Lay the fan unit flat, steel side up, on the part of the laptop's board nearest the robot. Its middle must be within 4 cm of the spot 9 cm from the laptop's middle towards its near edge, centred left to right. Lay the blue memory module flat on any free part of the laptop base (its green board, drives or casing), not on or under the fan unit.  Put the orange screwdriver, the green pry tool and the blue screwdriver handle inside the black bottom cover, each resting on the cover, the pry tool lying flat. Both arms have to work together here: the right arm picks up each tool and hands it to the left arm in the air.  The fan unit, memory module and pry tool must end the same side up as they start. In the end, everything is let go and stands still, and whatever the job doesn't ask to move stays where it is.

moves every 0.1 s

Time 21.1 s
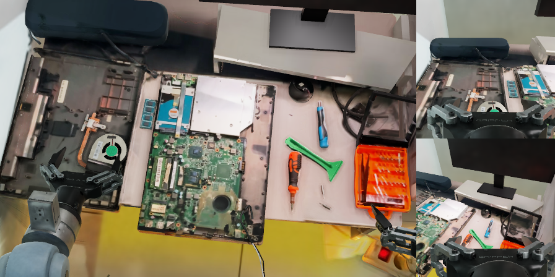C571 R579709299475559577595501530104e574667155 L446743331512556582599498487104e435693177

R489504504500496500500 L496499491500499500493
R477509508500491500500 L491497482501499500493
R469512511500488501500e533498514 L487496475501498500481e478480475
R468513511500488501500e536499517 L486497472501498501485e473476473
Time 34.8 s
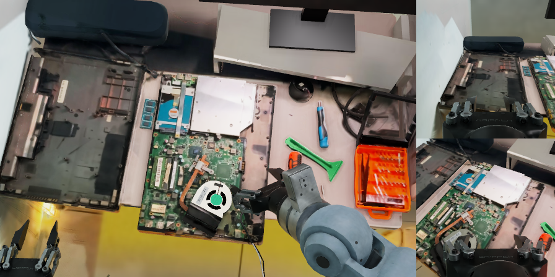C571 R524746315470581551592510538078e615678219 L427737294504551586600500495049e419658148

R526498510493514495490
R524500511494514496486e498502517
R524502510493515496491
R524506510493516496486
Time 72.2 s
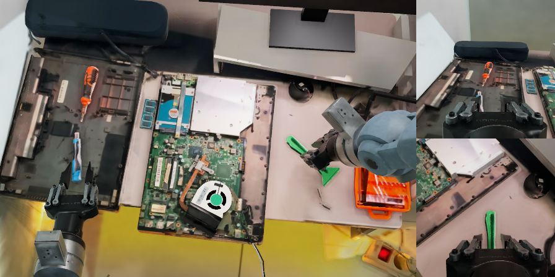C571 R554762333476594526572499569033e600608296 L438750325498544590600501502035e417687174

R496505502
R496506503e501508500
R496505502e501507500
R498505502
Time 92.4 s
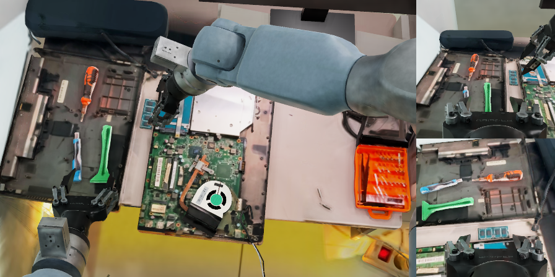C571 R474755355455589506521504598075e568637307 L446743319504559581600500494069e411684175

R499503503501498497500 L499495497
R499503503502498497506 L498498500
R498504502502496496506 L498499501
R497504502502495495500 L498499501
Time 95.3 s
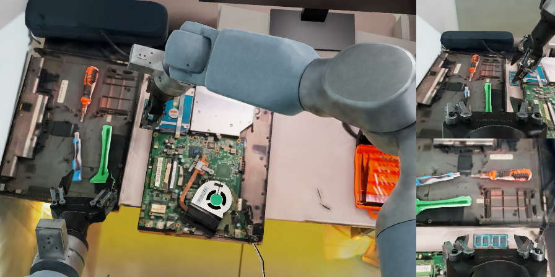C571 R469763358463593506514499599081e555641308 L446742319504559581600500495069e409683175

R500507499e502510497
R499506499
R501505501
R499505500
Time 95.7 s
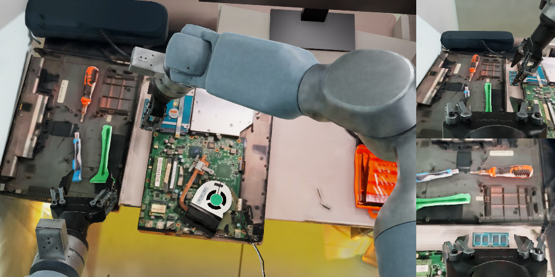C571 R469766358463593506514499599081e555644307 L446742319504559581600500495069e409683175

R499505499
R499504499
R500503499
R499503499
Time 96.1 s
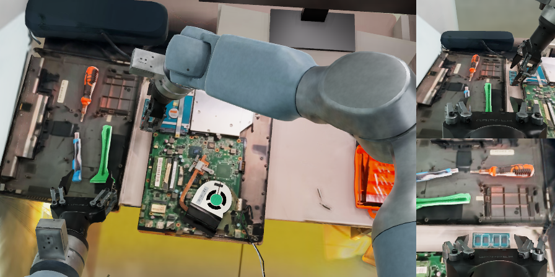C571 R469767358463593506514500599081e554645307 L446742319504559581600500495069e409683175

R500503499
R500503499
R500503499
R500504499
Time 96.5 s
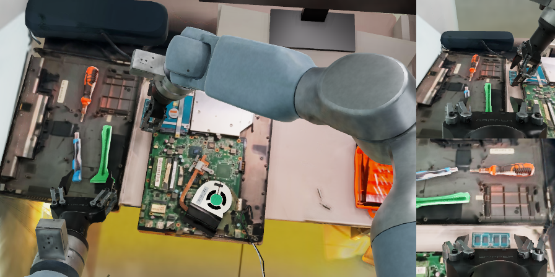C571 R469768358463593506514500599081e554645307 L446742319504559581600500495069e409683175

R500504499e503507498
R500504498e504507498
R500503498
R502503499
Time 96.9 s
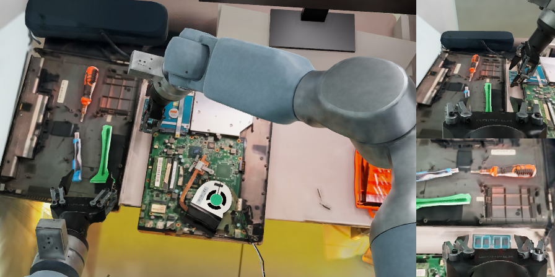C571 R468768357462592506513499599081e554647306 L446742319504559581600500495069e409683175

R503503499
R500500500
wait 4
R502500499
R504500498
R504500499500501500460
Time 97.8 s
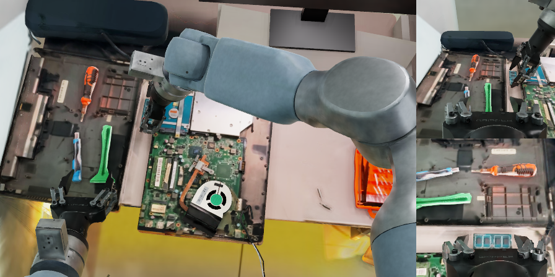C571 R468768357462592506514499599076e554647306 L446742319504559581600500495069e409683175

R503500500500501500460
R502501498500500500460
R502502498500500500460
R502502499500500500460
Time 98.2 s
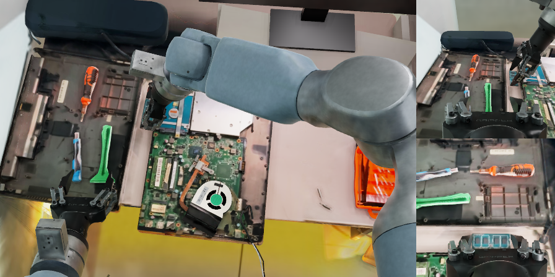C571 R469767358462592506514499599069e555646306 L446742319504559581600500495069e409683175

R502502499500500500460
R502502499
R502502499
R502502499
R502502499
R502502499
R502502499
R502502499
R502502499
R501496499
R500491499
R497481501
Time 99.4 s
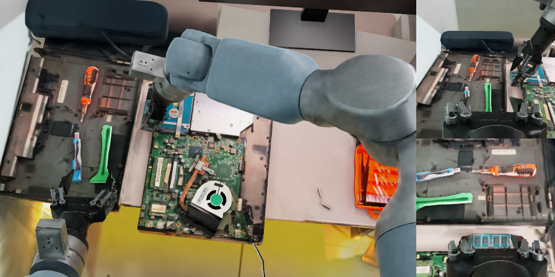C571 R469766356463593506514500599069e556645307 L446742319504559581600500495069e409683175

R496474503
R497474504
R499478502
R499487501
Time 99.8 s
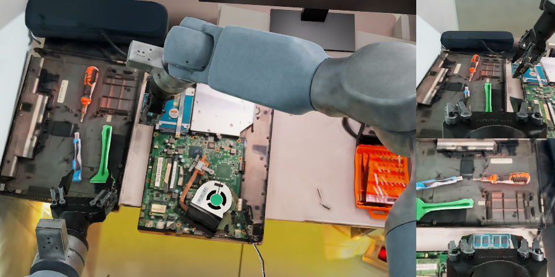C571 R469758357463593506514499599069e559641308 L446742319504559581600500495069e409683175

R498493502
R498497501
R498497501
R498498501
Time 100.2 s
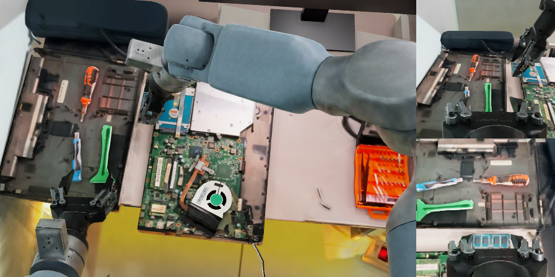C571 R469757357462593506514499599069e560640308 L446742319504559581600500495069e409683175

R499498501
R500499501
R499499501
R500499502
R500499501
R499499501
R499499501
R499499501
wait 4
R507499502500501500490
R515499503500502500490
R528499504500503500490
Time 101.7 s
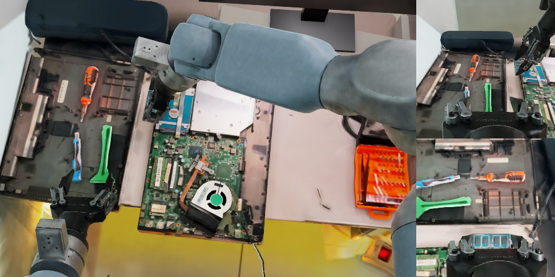C571 R473757358463592507516499599069e563639308 L446742319504559581600500495069e409683175

R533499503499504500490
R534499503499504500490
R533499503500504500490
R534499503500504500490
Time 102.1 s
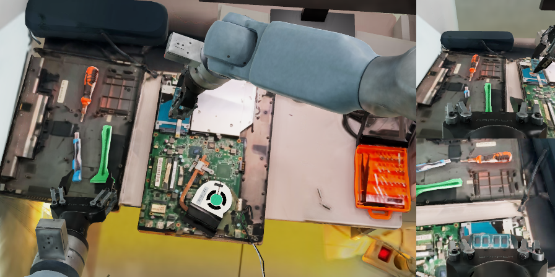C571 R487756359463592509523500597069e574637306 L446742319504559581600500495069e409683175

R535499502500504500490
R531501502500504500490
R528504501500503500490
R518508499e507494499
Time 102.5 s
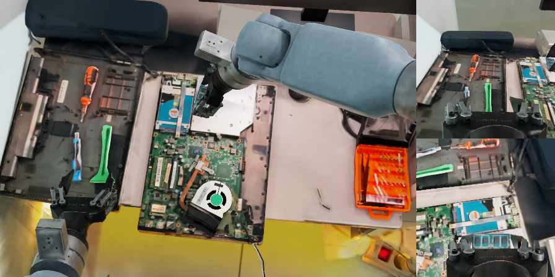C571 R499757360463592511528500596069e582636303 L446742319504559581600500495069e409683175

R512512498e500496501
R506509498
R503505499
R501503498
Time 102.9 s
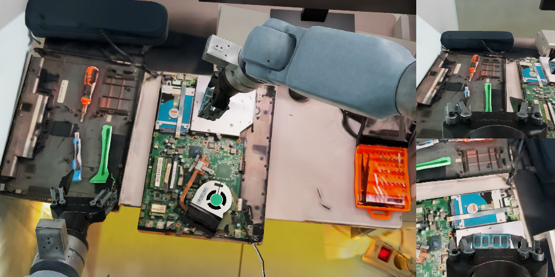C571 R501759360463592511528499596069e582635304 L446742319504559581600500495069e409683175

R501503498
R501502498500500500514
R501502498500500500514
R500502498499500500511
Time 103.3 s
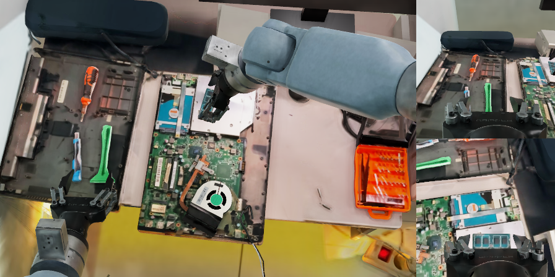C571 R501759360463592511528499596079e582635304 L446742319504559581600500495069e409683175

R501502498
R501502499
R500502498
R500502498
R502489497
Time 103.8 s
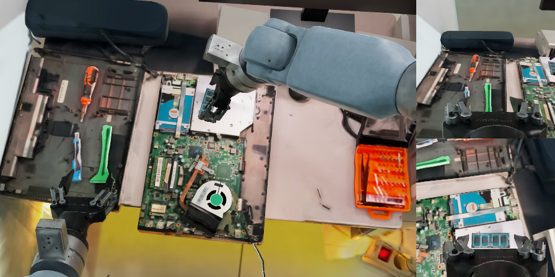C571 R501759360463592511528500596080e583634303 L446742319504559581600500495069e409683175

R504477497
R515461506500500500515
R522453511500500500515e520463497
R522458513501500500519e516465496
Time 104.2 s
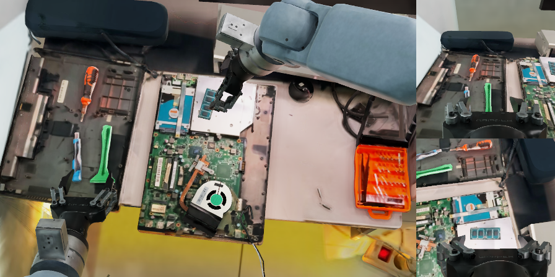C571 R507744363463592511528500596094e589625302 L446742319504559581600500495069e409683175

R518467509501500500512
R510484502500500500507
R505495501
R501502497
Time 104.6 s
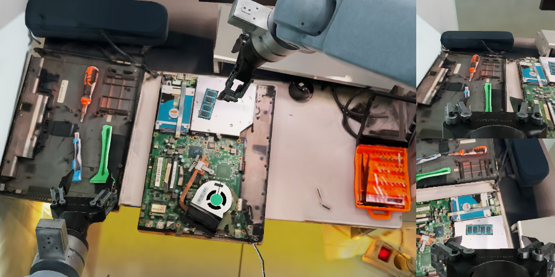C571 R511737364463592511528499596103e592619301 L446742319504559581600500495069e409683175

R501502498
R501501499
R501501499
R501501498
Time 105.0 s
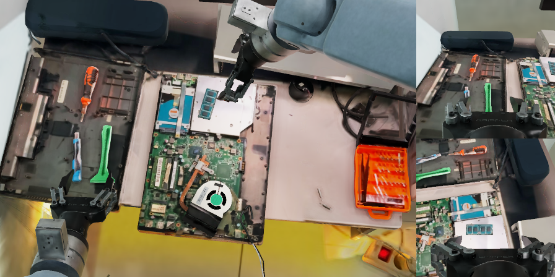C571 R511737364463592511528499596103e592619301 L446742319504559581600500495069e409683175

R501501499
R501501499
R502501499
R502501499
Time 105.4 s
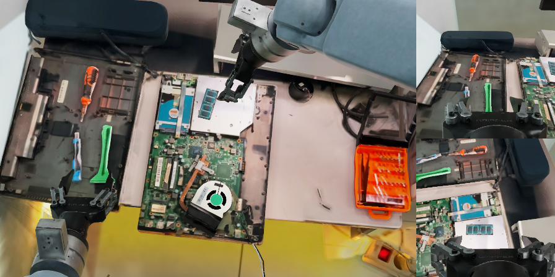C571 R511737364463592511528499596103e592619301 L446742319504559581600500495069e409683175

R501501499
R501501499
R501501499
R501501499
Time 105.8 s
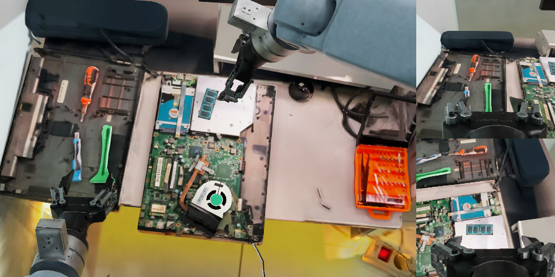C571 R511737364463592511528499596103e592619301 L446742319504559581600500495069e409683175

R501501499
R501501499
hold
hold
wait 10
done
